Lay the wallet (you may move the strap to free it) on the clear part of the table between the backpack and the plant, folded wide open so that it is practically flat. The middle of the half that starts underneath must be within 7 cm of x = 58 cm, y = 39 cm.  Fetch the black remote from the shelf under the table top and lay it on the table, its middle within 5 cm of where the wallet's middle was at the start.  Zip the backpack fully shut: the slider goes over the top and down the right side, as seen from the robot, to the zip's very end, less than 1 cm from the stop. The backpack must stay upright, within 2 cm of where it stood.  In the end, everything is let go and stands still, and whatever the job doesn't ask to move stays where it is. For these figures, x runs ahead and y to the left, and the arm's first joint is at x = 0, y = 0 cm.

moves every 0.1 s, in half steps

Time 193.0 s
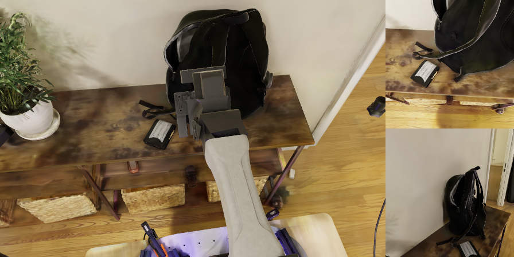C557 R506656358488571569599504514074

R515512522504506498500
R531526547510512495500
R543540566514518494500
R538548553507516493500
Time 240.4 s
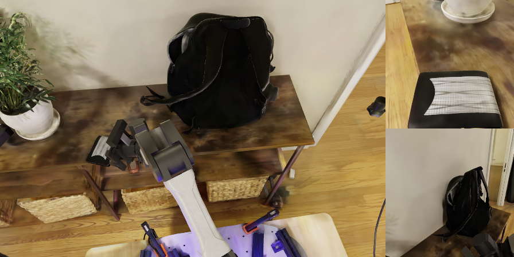C557 R428744382415548520527507596070

R440488524506542503500
R444486530504546504500
R444486533504550504500
R448488537506552505500
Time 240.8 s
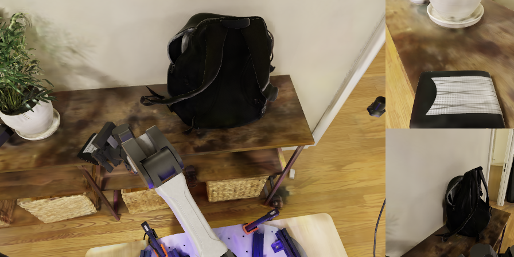C557 R419745383420549535543506590070

R454486536506552505500
R469486534505542507500
R476486535505538507500
R481486536505536507500
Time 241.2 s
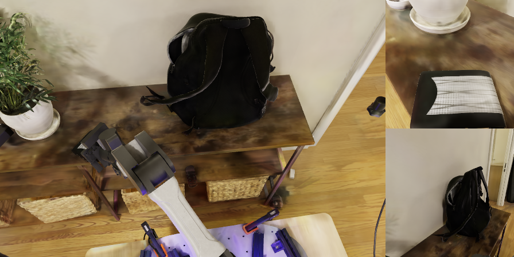C557 R414745384426550546555505583070

R481486536506534505500
R486488528504528504500
R487488523504524504500
R487488523502524504500
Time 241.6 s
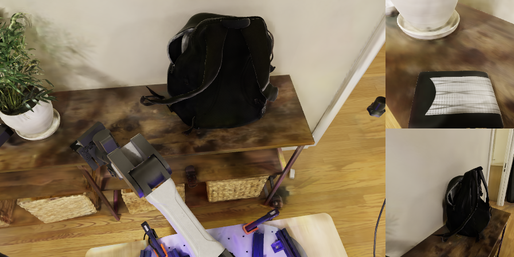C557 R411744387431548554564504577070

R484490523502526504500
R483490522502526504500
R487492518503522503500
R492494515501518501500
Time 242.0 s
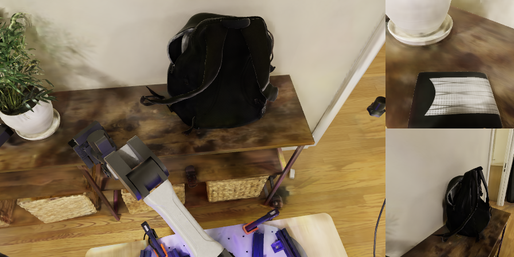C557 R409744389435548559569504572070

R498494511500514503500
R498494511500512503500
R499494510500512503500
R499494510500510503500
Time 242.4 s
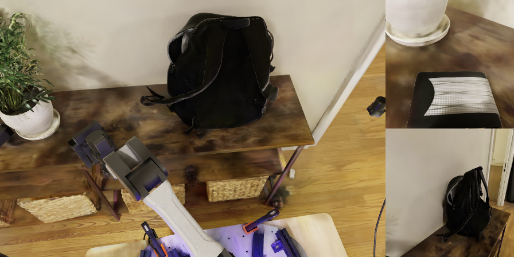C557 R409744389437548561571504570070

R499494510501508501500
R499494507501506501500
R500496506
hold
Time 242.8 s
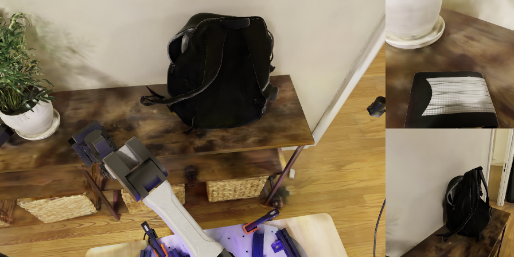C557 R409744390439548563573504568070

hold
R497496500
R497498500
R497498500
R497498500
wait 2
R481494483508506497500
R464490465514516491500
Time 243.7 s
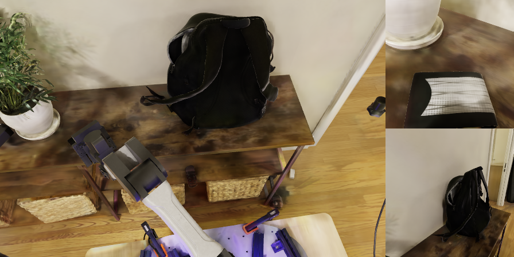C557 R409743390440547564574503567070

R463480467526514483500
R470470476537510477500
R481466510531506477500
R489460542525504482500
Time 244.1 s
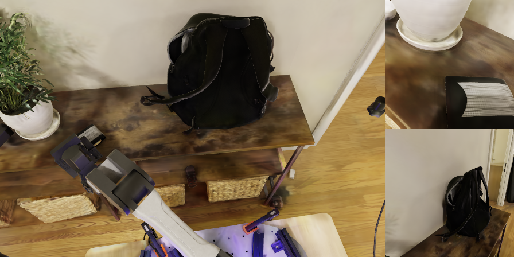C557 R399740382445544571575488566070

R493470561512504487500
R499490555501502487500
R508518536495500485500
R518546519491500484500
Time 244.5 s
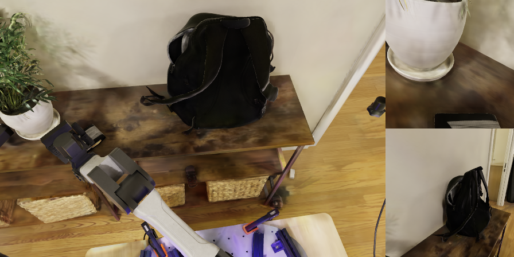C557 R393732391445538575576485563070

R520558507489500482500
R517556505491498484500
R514542505494498486500
R513532506495498490500
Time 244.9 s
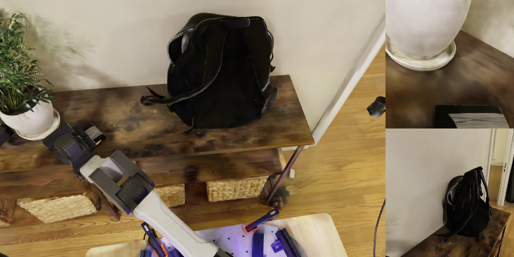C557 R394739391448544573575484564070

R512526508498498493500
R512528508498498493500
R513528506498498493500
R514524505498498493500
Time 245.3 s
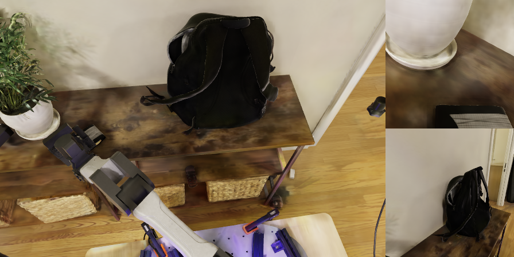C557 R393740392447543573575484564070

R517518505498498493500
R517518505498498493500
R516518503498498493500
R517518505498498493500
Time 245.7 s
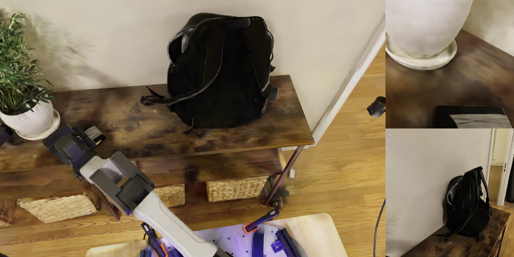C557 R393740392447543573575483564070

R516518503497498495500
R514518502497500495500
R511518499497500495500
R510518495
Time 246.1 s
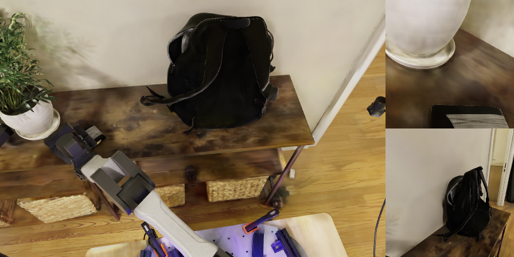C557 R394740393448543573575482564070

R508516497
R507514495
R507514495
R507512495
R507512495
R507512495
R505512497
R505510497
R505510497
R505510497
R505510497
R505510497
R505510497
R505510497
R505508497
R505508497
R512508505
R519508515
R516506512497502500492
R512504511497502503492
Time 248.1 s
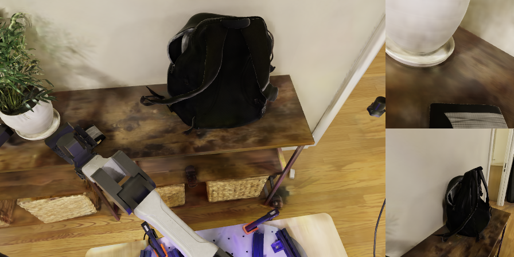C557 R395741394448544573575481564061

R508500512492504515495
R501496511489506525500
R497488519485508535500
R494480524481508545500
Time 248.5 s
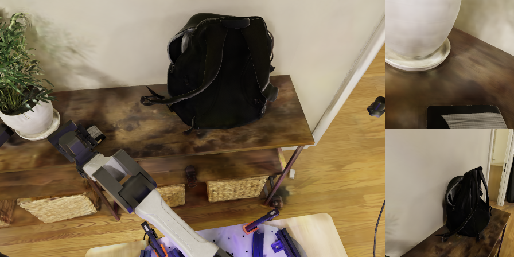C557 R395740394447543574577487563061

R493476529479500551500
R492470530477494555500
R494470524478488548500
R495470517482484541500
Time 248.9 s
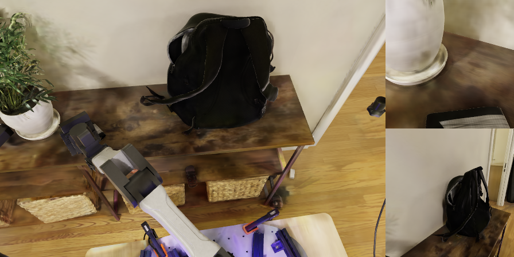C557 R395738399437539567576513564060

R495470512486482536500
R495470509489480533500
R500466508484478536500
R506462508479476541500
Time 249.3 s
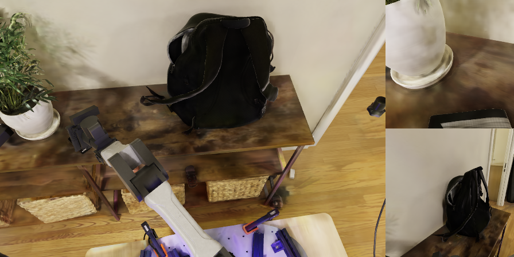C557 R396737400426537557567530568060

R512458508475480542495
R515454511474484544495
R513452509473490543500
R509450505473494543500
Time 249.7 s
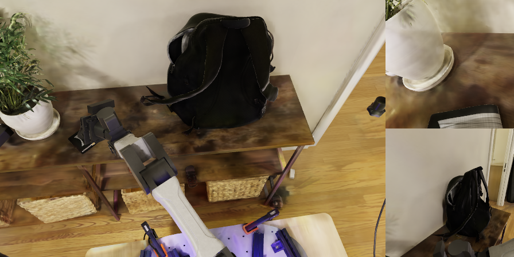C557 R401736402419534548558549565052

R506448505472498540500
R507446507471500538500
R508446510471504538500
R508444512469506537500
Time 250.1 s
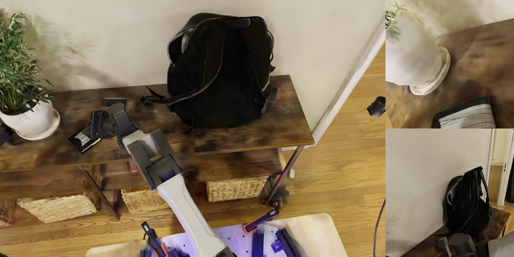C557 R406735403416532544552571548053

R508442512469508537500
R508442515469510537500
R508442518468512536500
R507440519468514536500
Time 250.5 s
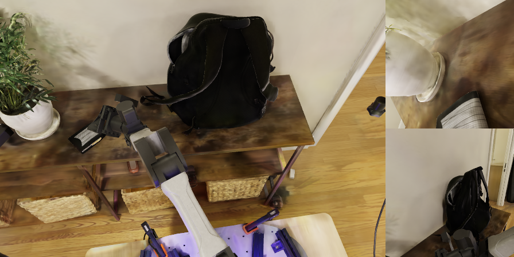C557 R411735405416532544546585526053

R505440521468516533500
R506442524468518533500
R504442525469520531500
R501444528470522530500
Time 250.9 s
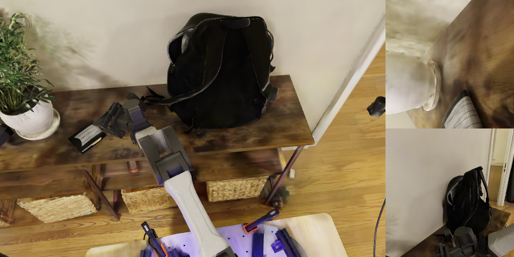C557 R415735407418534546539592500053

R496444523483516525500
R492442527487518523500
R489438530491518522500
R489436533494520522500
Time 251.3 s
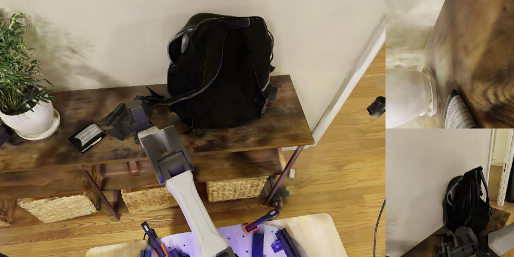C557 R417737408420538547534592483053

R489436536495522520507
R491436540495524520507
R492438541495524520500
R489436536502520518500
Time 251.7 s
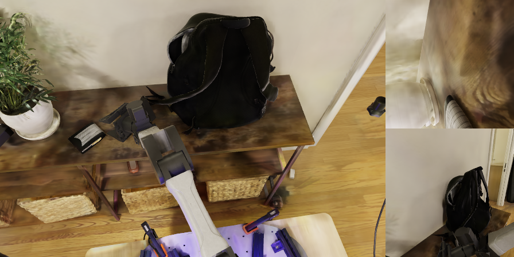C557 R419739409424542550529590467061

R486432533509514516500
R482428529516508515500
R482428526519504515500
R480426525522502514500
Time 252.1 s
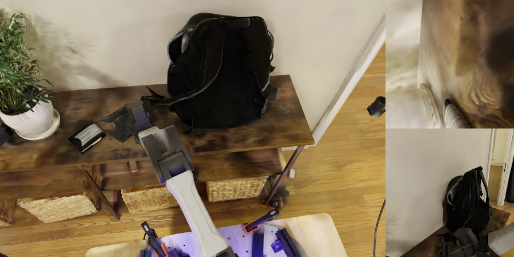C557 R420740410426544551526588461061

R480426525523502513500
R480428525523502513500
R481428524523500513500
R483430522522500512500
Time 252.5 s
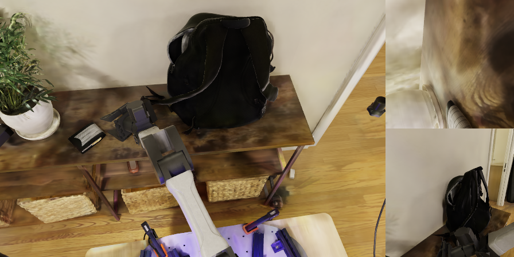C557 R420738411427543553524589462061

R484436521520498510500
R487442518517498508500
R489450515515500508500
R491456513512500505500
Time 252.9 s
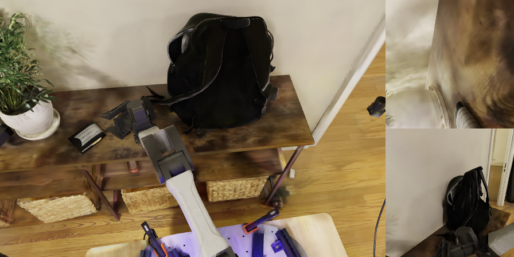C557 R419735412426538555522592466061

R492462509509500502500
R493470507
R495480503
R497494500
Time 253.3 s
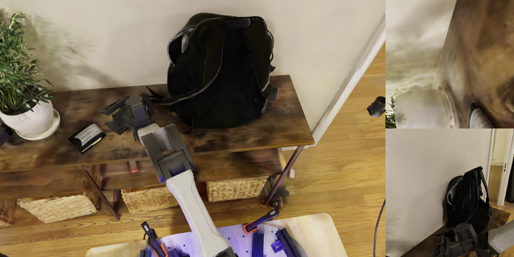C557 R418730414425534557520593470061

R498506496
R500514494
R500514494
R500512494
R500512494
R500512494
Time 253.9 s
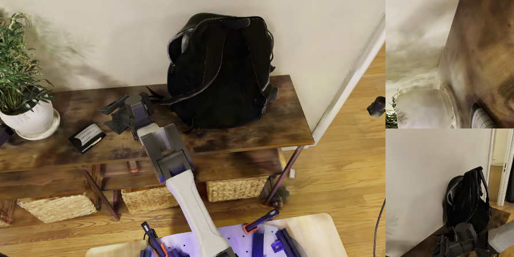C557 R418730414425534557520593470061

R501512496
R503512497
R503512497
R503512497
R495514493509496487500
R488516489521492476500
R482518484529490467500
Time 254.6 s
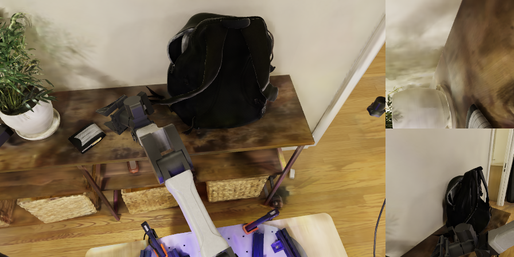C557 R417731414426535557526594476061

R476516481533490463500
R476510481536490460500
R481504485539490460500
R484498491542490460500
